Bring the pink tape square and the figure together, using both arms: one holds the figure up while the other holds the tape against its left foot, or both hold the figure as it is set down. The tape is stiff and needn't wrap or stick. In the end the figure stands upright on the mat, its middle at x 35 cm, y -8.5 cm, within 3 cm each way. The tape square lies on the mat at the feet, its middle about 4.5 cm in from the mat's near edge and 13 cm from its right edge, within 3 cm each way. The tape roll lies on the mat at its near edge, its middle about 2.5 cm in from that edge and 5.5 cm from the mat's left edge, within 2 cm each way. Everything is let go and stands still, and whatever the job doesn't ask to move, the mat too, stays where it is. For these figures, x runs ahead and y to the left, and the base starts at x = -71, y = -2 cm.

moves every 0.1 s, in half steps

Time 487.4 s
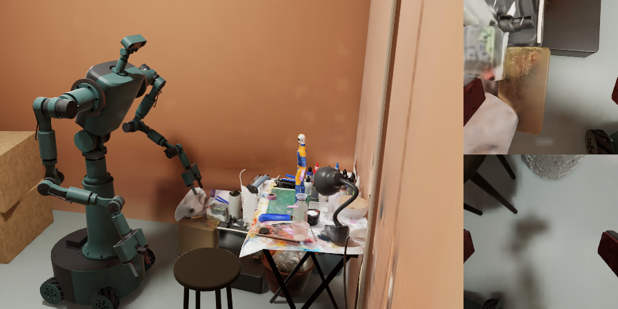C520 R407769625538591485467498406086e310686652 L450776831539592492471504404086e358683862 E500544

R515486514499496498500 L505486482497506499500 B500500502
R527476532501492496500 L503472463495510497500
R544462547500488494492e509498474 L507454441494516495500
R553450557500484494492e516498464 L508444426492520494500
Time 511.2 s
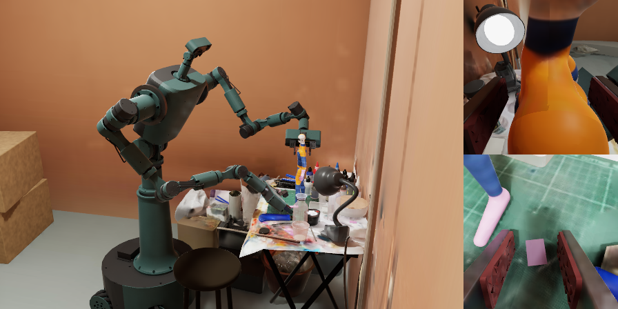C520 R562714649572567515521499402028e441672610 L573657668484526405401500517054e531660781 E500544

hold
R500502500500500500494 L500500500500500500494
R500502500500500500494 L500500500500500500494
R502500499500500500488 L500500500500500500488
R500500500500500500488 L500500500500500500488
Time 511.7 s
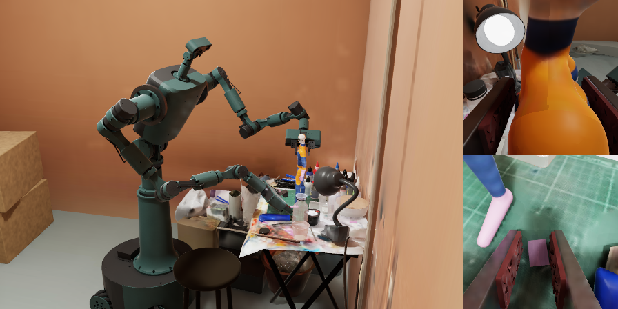C520 R562714650572567516521500402016e441672611 L573657668484526405401500517041e531660781 E500544

R500500500500500500490 L500500500500500500488
R500502500500500500492 L500500500500500500488
R500500500500500500493 L500500500500500500488
R500500500500500500495 L500502500500500500488
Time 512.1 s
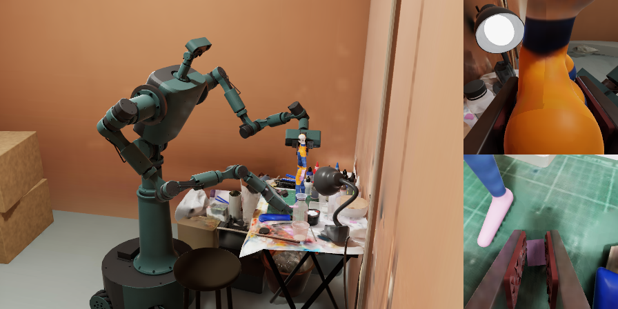C520 R562714650572567516521500402012e441672611 L573657668484527405401500517033e531660781 E500544

R500500500500500500495 L500500500500500500494
R500500500500500500504 L500500500500500500494
R500490500 L500496500500500500494
R500478500 L500494500500500500504
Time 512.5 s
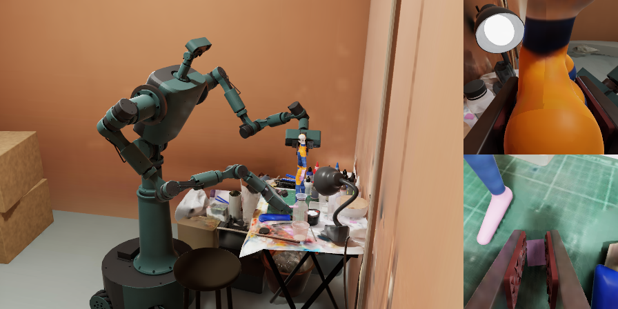C520 R561714650572568515521500402012e441672610 L573657668484527405401500517033e530661781 E500544

R499474503 L499492503500496500500
R499472507 L495488504500494500500
R497474508 L493488503500492500500
R498482505 L496492502
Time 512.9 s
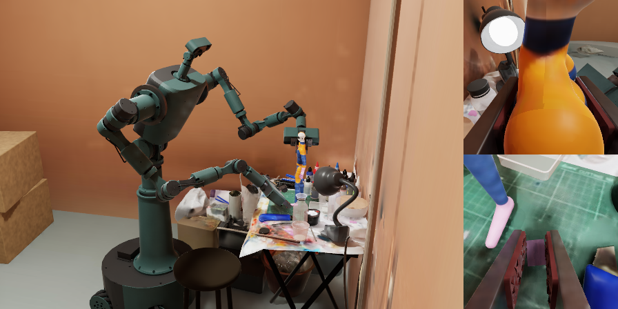C520 R560709650572568515521499402012e442672610 L572655669488527405401500512033e528663782 E500544

R493482509500502500500 L489488505500490500500
R488474518 L484478509500482500500
R487472521 L482480510500478500500e454540498
R487472521500502500500 L480480510500478500500e450538490
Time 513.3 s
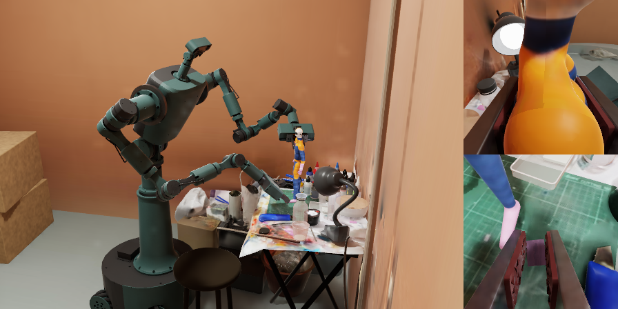C520 R558703653572568514520499402012e442672611 L569650671502527404400500498033e522669782 E500544

R487474521e496508526 L481482512500478500500
R487474521500502500500e495510528 L480480510500478500500
R485474521 L482480510499478498500
R485474521 L482478510499478498500
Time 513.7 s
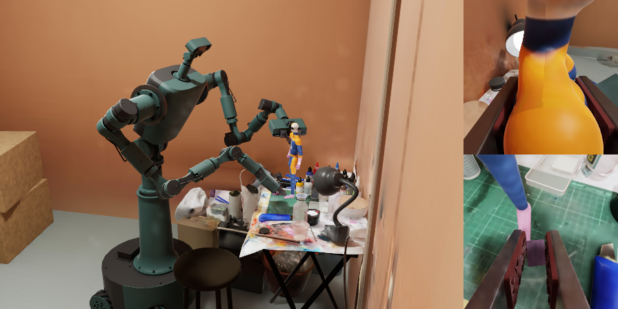C520 R555697657572568513518499402012e441673615 L565645673518527405402500481033e512675779 E500544

R490480517502502499500 L484484509500482500500
R493486514 L487488505500486500500
R496494506e496506517 L494494502500492500500
R499498503e495504515
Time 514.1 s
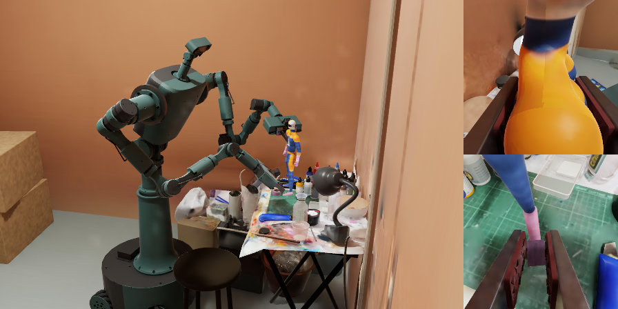C520 R554694660573568513517500402012e441673618 L562643674526527407404500473033e506677775 E500544

hold
hold
hold
R503502501
R505506502
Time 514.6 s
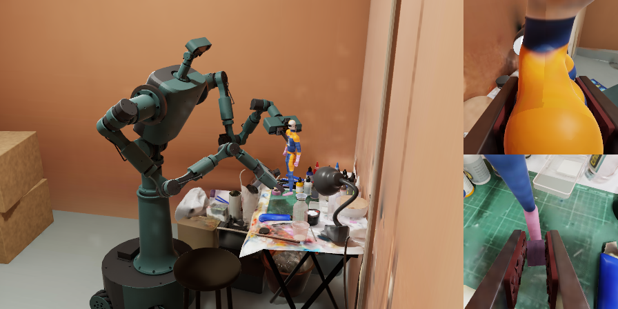C520 R554695660572568513517500401012e441673618 L562643674526527407404500473033e506677775 E500544

R504506500
R503504501
R501504502
R501504502
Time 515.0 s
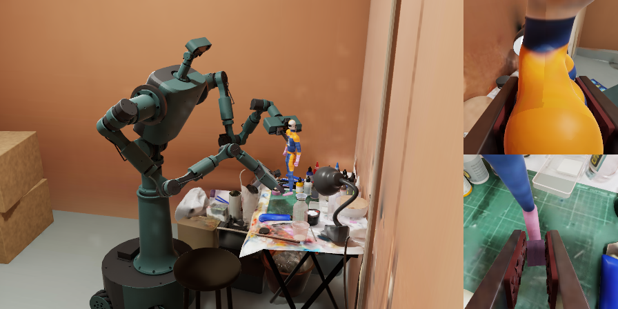C520 R555696660572568513517500401012e441674619 L562643674526527407404500473033e506677775 E500544

R503506501e497504512
R503506501e497504512
R501504502
R500504500
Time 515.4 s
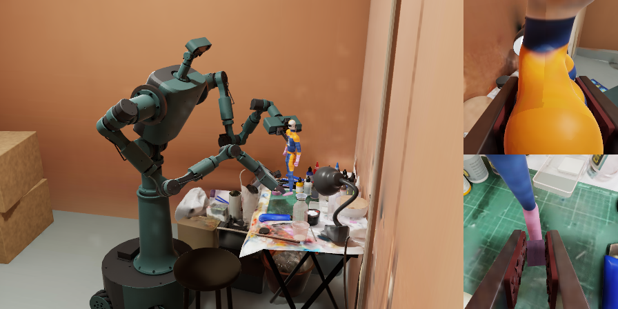C520 R555697660572568513517500401012e440674620 L562643674526527407404500473033e506677775 E500544

R500504500
R500504500
R500504500
R498506501
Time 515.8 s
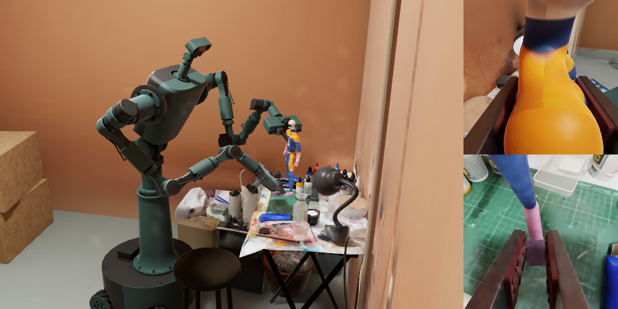C520 R555698660572568513517500402012e440674620 L562643674526527407404500473033e506677775 E500544

R500506500
R500504500
R501504502
hold
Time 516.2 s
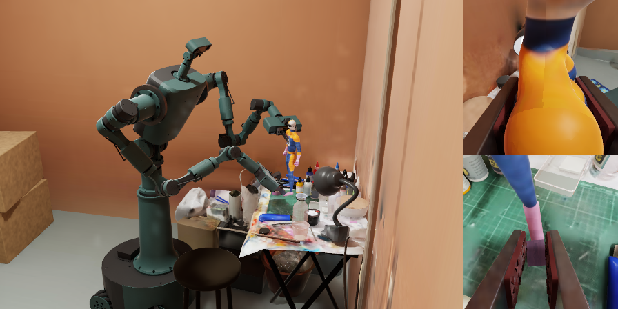C520 R555698661573567513518500402012e440674620 L562643674526527407404500473033e506677775 E500544

hold
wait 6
R500492500 L501508502
R500486500 L501516502
R497490503 L500520500
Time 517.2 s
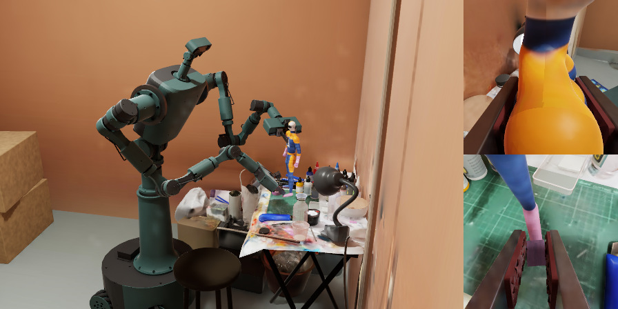C520 R555698660572568513517500401012e440674620 L562645674526527407404500473033e505678776 E500544

R495498504 L500522500
R489502509 L500520500
R485502515 L500518500
R486510513 L500516500
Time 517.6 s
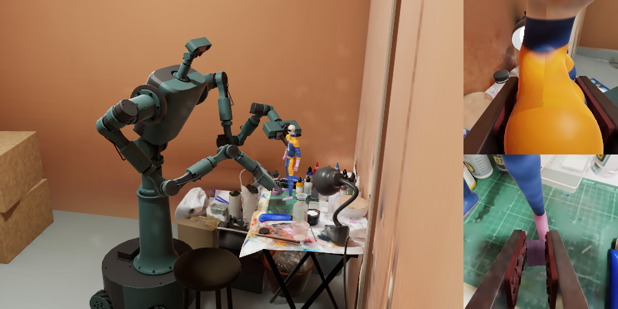C520 R552698662572568513517500402012e439675621 L562649674526527407404500473033e504679777 E500544

R489516509500502500500 L500516500
R492522508 L498516501
R495524504 L498516501
R497524503 L500516500
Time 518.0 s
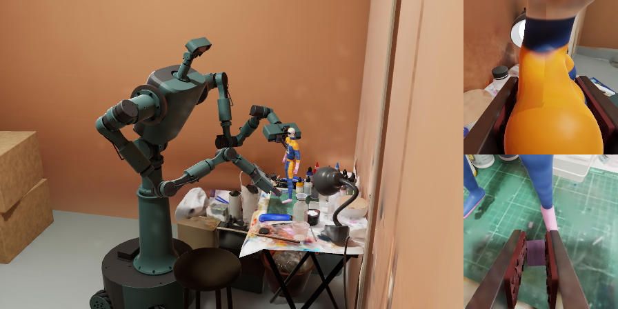C520 R551702664573568512517500401012e436677622 L562652674526527407404500473033e502680779 E500544

R499522503 L500514500
R498514501 L500510500
R498512501 L500508500
R499516503 L500510500
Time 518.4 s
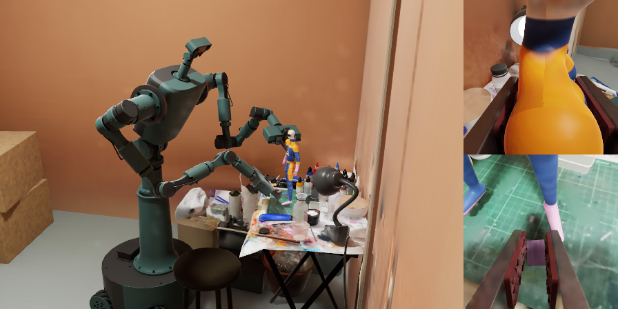C520 R551706664573568512517500401012e435677623 L562654673526527407404500473033e501681779 E500544

R496516502 L501512502
R498508501 L501506502
R501508502 L500506500
R499510503 L500508500
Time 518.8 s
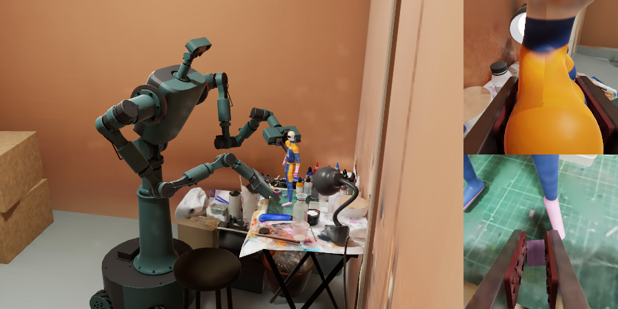C520 R550708665573568512517500401012e434678623 L562655674526527407404500473033e501681780 E500544

R498510501 L500508500
R498510501 L500506500
R500508500 L500506500
R500506500 L500506500
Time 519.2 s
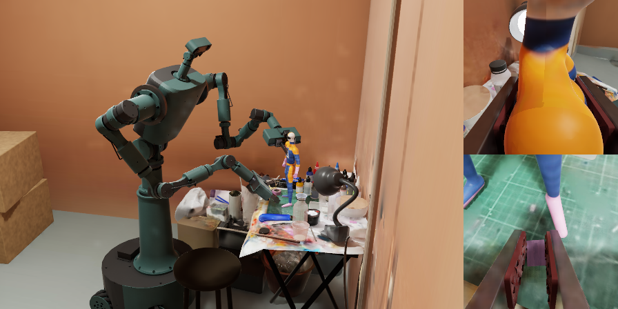C520 R550710665572568512517500401012e433678623 L562656674526527407404500473033e500681780 E500544

R500506500498502501500 L500504500
R501506502 L500502500
R501506502 L500504500
R500506500
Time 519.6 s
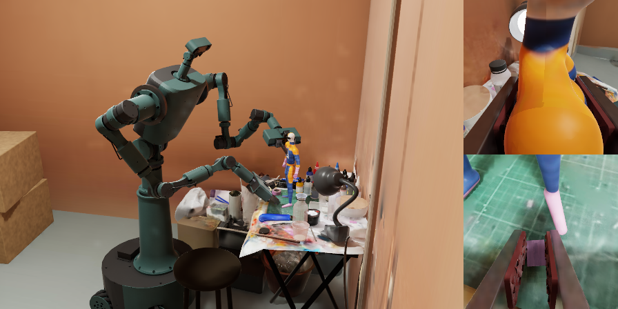C520 R550712664572568511516499401012e433678624 L562657673526527407404500473033e500682781 E500544

R500506500
R500504500 L500504500
R498504501
R500504500
